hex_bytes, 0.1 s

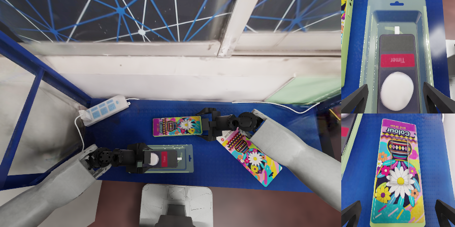R 92 699 160, -76 64 9, -5 -20 98, 89. L -117 693 20, 66 75 1, 1 0 -100, 67. Camera 776, -4 96 29, 100 4 0

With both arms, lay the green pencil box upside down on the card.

80080080080080080000B80F7A982782181B81E3FC
